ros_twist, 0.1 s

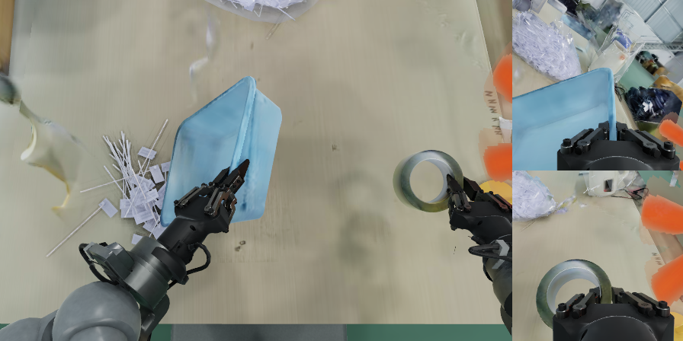R 449 -328 177, 73 0 -68, 0 -100 0, 19. L 452 26 263, 78 -54 -30, -25 -72 65, 11. Camera 296 3 853, 24 0 -97, 0 -100 -1

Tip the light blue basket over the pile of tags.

right_twist: {linear: {x: 0.000, y: 0.000, z: 0.000}, angular: {x: 0.00, y: 0.00, z: 0.00}}
right_gripper: {position: 0.000}
left_twist: {linear: {x: 0.007, y: -0.130, z: -0.036}, angular: {x: 0.53, y: -0.10, z: -0.15}}
left_gripper: {position: 0.000}
